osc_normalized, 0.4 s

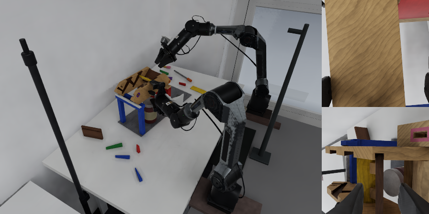R 456 -55 257, 39 70 -60, -10 -62 -78, 33. L 409 86 196, 86 -51 -3, -1 4 -100, 88. Camera -27 787 775, 38 -68 -63, -87 -49 0

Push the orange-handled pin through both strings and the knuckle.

[0.000, 0.000, 0.000, 0.000, 0.000, 0.000, 0.27, -0.084, 0.050, 0.007, 0.001, -0.003, -0.005, -0.99]
